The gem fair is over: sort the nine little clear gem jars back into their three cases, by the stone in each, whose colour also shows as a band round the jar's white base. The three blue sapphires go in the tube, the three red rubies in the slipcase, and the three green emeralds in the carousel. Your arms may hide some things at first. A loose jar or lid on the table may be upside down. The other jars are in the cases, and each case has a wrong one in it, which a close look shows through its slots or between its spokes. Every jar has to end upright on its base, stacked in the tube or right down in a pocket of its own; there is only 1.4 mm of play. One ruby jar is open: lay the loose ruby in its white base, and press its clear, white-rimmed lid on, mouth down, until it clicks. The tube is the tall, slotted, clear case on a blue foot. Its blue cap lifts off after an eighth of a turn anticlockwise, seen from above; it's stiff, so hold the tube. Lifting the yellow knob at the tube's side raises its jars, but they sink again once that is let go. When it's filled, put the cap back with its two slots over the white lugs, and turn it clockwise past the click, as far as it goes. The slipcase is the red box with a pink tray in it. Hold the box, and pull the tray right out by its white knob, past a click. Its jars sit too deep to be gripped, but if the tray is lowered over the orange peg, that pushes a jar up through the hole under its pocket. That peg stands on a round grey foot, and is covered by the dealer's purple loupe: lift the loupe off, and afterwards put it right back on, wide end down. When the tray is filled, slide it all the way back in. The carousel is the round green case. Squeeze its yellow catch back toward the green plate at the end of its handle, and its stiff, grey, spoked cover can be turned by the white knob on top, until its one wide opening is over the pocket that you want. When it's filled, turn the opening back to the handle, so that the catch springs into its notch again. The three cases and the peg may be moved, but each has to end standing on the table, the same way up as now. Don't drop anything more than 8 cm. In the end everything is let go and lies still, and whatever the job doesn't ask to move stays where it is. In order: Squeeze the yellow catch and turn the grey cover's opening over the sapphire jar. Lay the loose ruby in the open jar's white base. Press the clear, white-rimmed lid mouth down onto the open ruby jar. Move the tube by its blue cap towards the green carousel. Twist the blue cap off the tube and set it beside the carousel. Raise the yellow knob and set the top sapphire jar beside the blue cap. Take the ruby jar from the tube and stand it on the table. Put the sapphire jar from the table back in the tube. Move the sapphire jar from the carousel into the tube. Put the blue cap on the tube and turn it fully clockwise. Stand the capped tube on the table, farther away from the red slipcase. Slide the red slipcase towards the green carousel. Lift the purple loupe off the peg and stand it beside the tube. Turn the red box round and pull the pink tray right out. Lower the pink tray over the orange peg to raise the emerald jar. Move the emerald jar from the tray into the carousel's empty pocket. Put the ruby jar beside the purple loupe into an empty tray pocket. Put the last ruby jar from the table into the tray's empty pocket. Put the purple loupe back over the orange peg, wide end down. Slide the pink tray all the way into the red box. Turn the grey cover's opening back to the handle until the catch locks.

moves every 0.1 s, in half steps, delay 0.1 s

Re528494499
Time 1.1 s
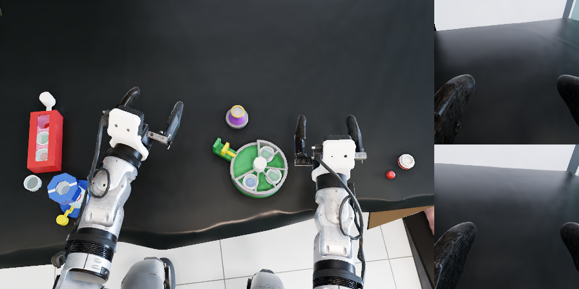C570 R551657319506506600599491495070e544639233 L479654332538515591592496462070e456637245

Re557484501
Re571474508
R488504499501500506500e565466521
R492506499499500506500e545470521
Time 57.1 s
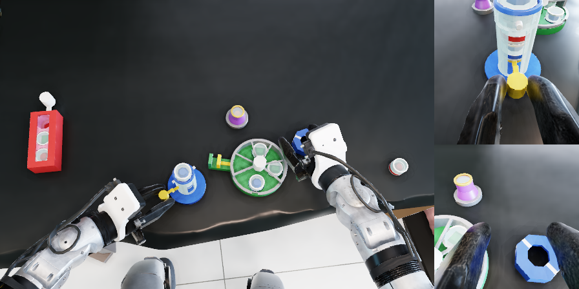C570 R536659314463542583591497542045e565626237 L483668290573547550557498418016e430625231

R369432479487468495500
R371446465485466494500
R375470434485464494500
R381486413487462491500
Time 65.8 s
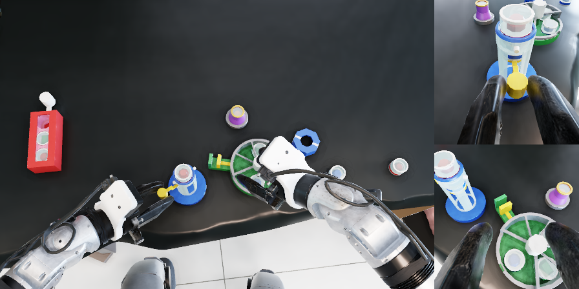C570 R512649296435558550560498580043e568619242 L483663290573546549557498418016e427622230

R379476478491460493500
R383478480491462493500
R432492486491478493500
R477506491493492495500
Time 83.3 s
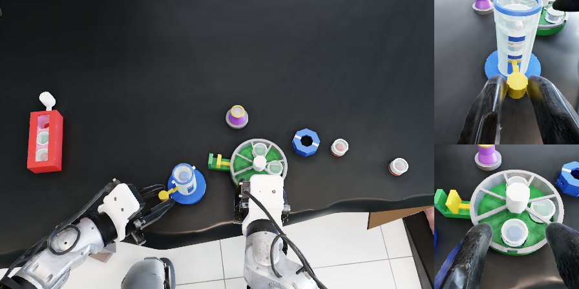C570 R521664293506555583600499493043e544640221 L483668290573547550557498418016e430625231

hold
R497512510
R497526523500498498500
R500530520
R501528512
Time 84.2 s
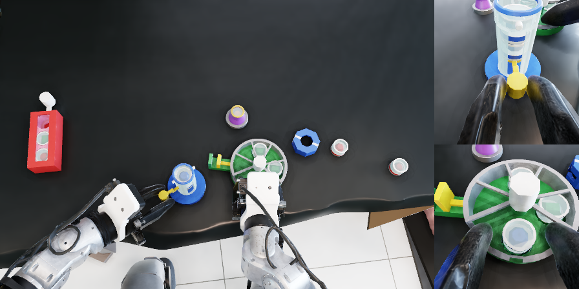C570 R520670295506556583600498494043e544640222 L483668290573547550557498418016e430625231

R500500502502500500460
R500500502502500500460
R500500502500500500472
R500502502500500500473
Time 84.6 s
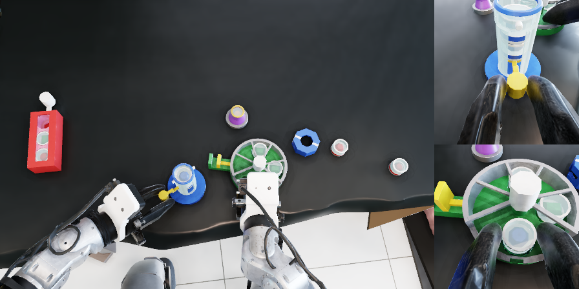C570 R520670296506555583600498494027e544640222 L483668290573547550557498418016e430625231

R500502502500500500473
R500500502500500500473
R500488500
R502474500
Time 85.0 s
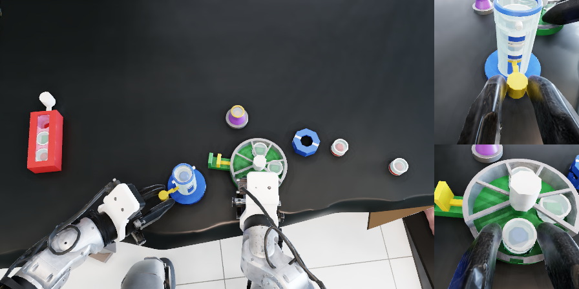C570 R520670296506555583600498494027e544640223 L483668290573547550557498418016e430625231

R500464500
R500460500
R482452498496474500490
R461442496494446499490
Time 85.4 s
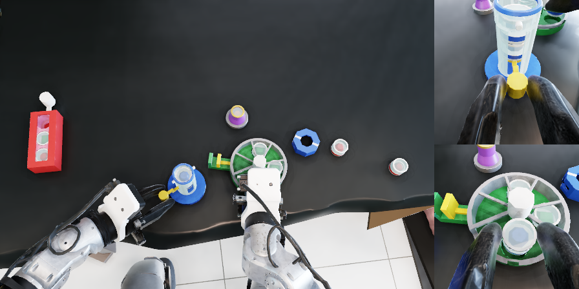C570 R520663296503555583600497498027e546640225 L483668290573547550557498418016e430625231

R449436492492428497490
R442440487490426497490
R444450484488426497490
R446458484487426495490
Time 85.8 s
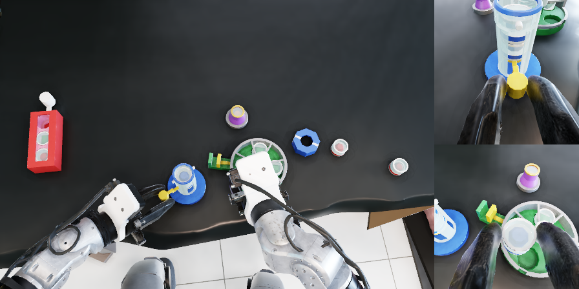C570 R512652296469558575591495541028e554634235 L483668290573547550557498418016e430625231

R450470484487426495490
R450480484485426496490
R452494484485428496490
R452498487488430497490
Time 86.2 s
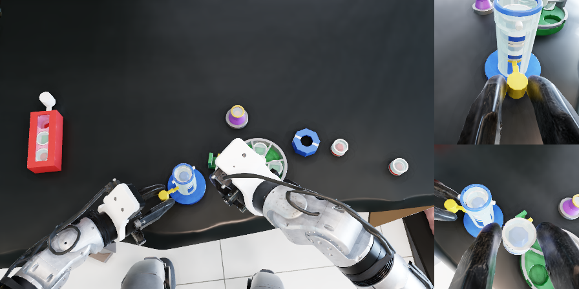C570 R504647293444564553566495575028e560626247 L483668290573547550557498418016e430625231

R457502493489432495490
R457502495491430495490
R478502503496456496490
R495500507500484500490
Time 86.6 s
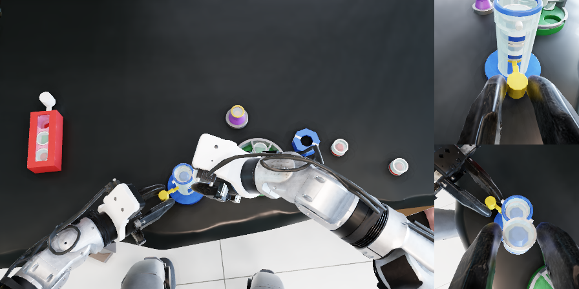C570 R496647291429569517524500597028e560616256 L483668290573547550557498418016e430625231

R503494510
R502488514
R502488514
R502488514
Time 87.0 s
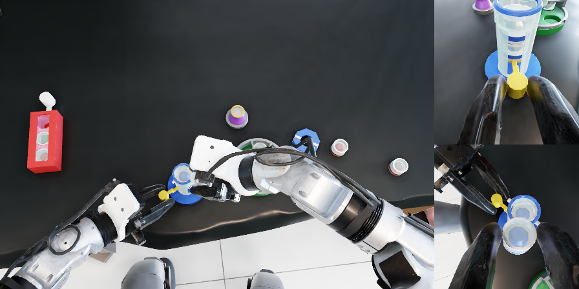C570 R496648290429569516522501597028e560615257 L483668290573547550557498418016e430625231

R503488512
R503492510
R501494506
R498498502
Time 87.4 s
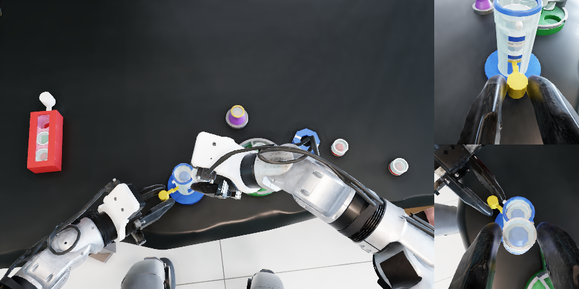C570 R496647292429568517524500597028e560615257 L483668290573547550557498418016e430625231

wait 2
R486500504500498498490
R473502507
R467508510497500494490
R473514511497502494490
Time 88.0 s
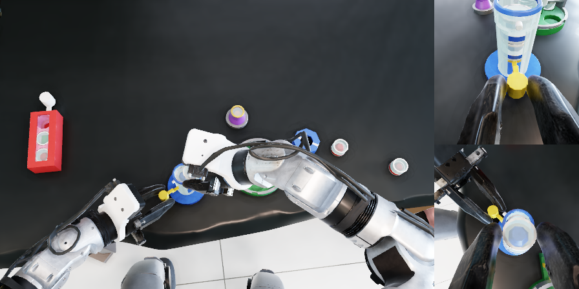C570 R491646293428567516522500597028e557615260 L483668290573547550557498418016e430625231

R483512508499502494490
R495514505
R500516502
R502516500
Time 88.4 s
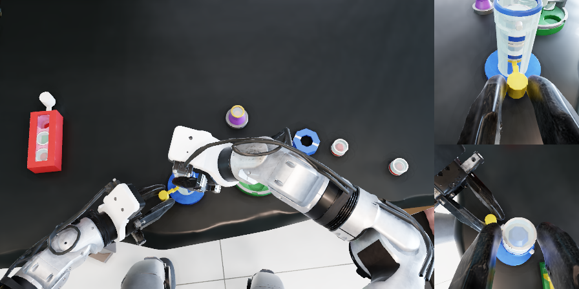C570 R489648294430569517523500597028e553615261 L483668290573547550557498418016e430625231

R500516500
R498514498
R496510498
R496508496
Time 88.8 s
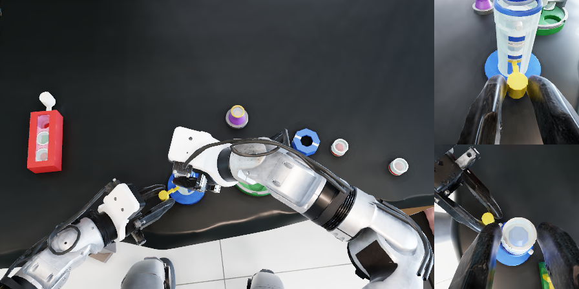C570 R489649294430569517523499597028e553616261 L483668290573547550557498418016e430625231

R496508498
R498506498501500508490
R502504498504500518490
R504502498507500525490
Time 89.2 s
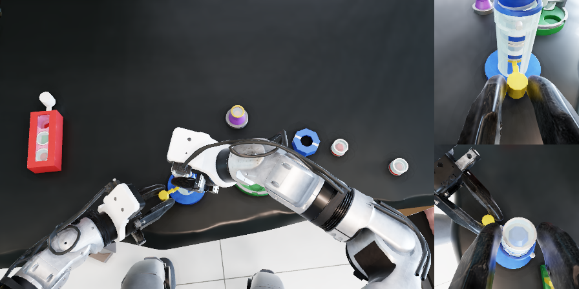C570 R489650294427566518524500597028e554617260 L483668290573547550557498418016e430625231

R500496498509498529490
R500500500506498517490
R500504500503498508490
R500506500
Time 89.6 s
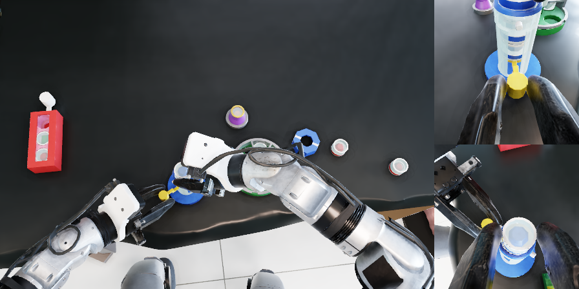C570 R489650294420556520524500597028e556620256 L483668290573547550557498418016e430625231

R500506498
R500506498
R500504498
R500504498
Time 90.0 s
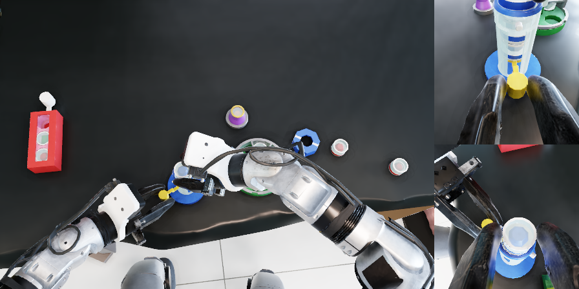C570 R489650294419556520523500597028e556620256 L483668290573546550557498418016e430625231

R500504498
R500504498
R500504498
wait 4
R500500498500500500517
R500500498500500500517
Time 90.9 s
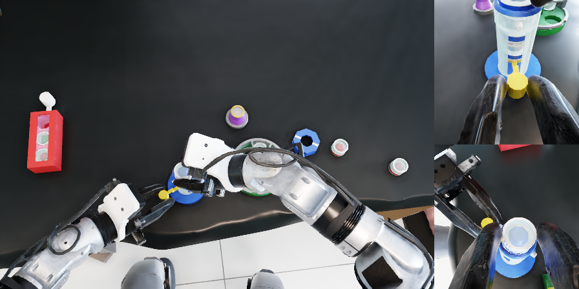C570 R489651294420556520524500597029e556620256 L483668290573546550557498418016e430625231

R500498498500500500514
hold
hold
hold
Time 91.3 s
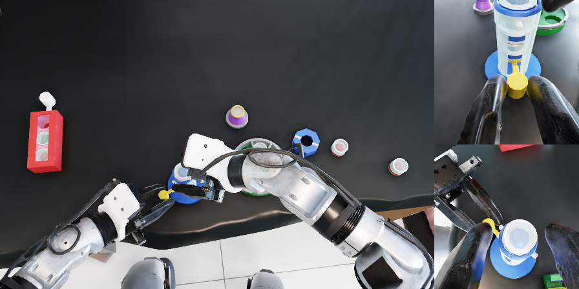C570 R489651294419556520523499597043e556620256 L483668290573546550557498418016e430625231

hold
R506476499 L500520500
R510452499 L500542500
R556456514503524506522 L498536500
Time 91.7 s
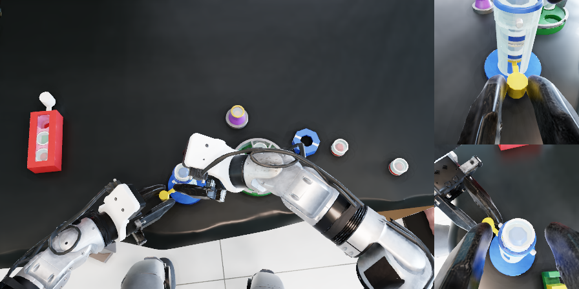C570 R490649294420557520524499597043e558620255 L483670290573546550558497418016e431626231

R598476529505548511522 L498518500
R625490538508564513512 L498504500
R622484544514564514500
R620498546516562514500
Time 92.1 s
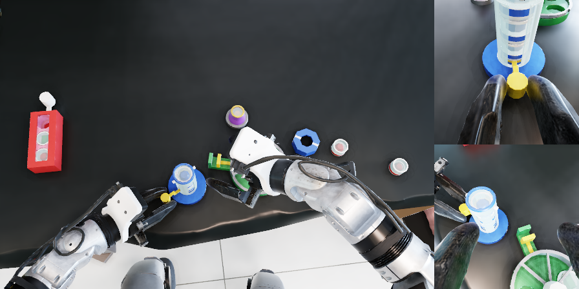C570 R511648299430553548556498583065e567620244 L483673290573546550557497418016e433627231

R620516548514562513500
R620540548514560513500
R626556548513560509500
R630568545513560507500
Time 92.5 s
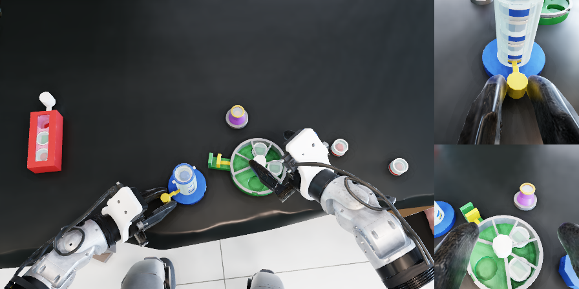C570 R528654304446546571580500560065e569623234 L483673290573546550557497418016e433627231

R632572543513560505500
R590548526508540501500
R547524509504518498500
R514506498
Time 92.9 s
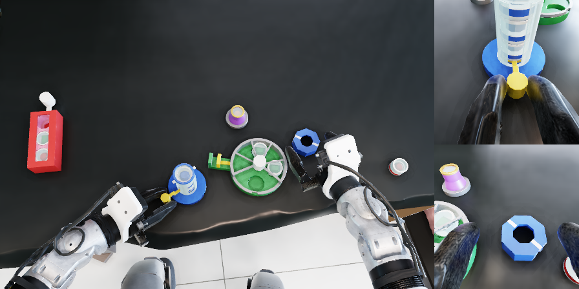C570 R546664311469540586594500533065e565629232 L483673290573546550557497418016e433627231

R506504497
R502504498
R502504498
R502504498
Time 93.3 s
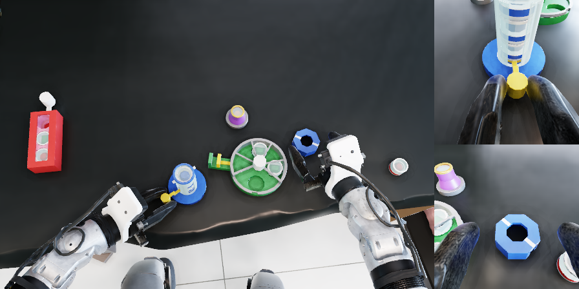C570 R546665311470540587594500533065e565629232 L483673290573546550557497418016e433627231

hold
hold
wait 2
R493514513
R489530529
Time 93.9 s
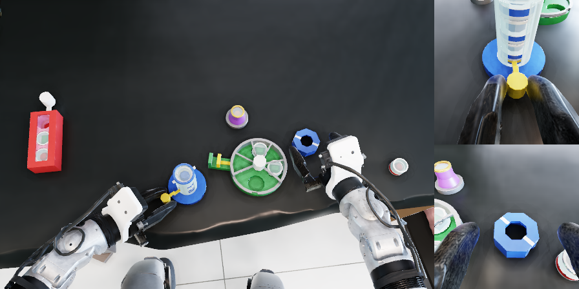C570 R546666311470540586594500533065e564629233 L483673290573546550557497418016e433627231

R491534525
R499532512
R502528504
R499526506
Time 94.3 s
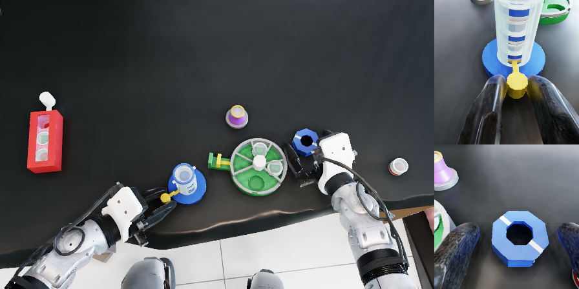C570 R545671314470540586595500533065e560631237 L483673290573546550557497418016e433627231

R498516504
R498506502
R496498502500498500460
R496496504500498500460
